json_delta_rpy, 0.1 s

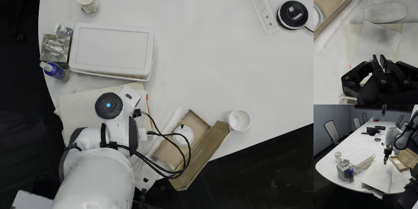R 484 40 119, -3 0 -100, -42 91 2, 15. Camera 464 -94 1011, 11 3 -99, 26 -96 0

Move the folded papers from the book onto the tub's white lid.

{"arm": {"position": {"x": 0.6, "y": 14.2, "z": 1.1}, "rotation": {"roll": 0.2, "pitch": -0.2, "yaw": -2.6}}}
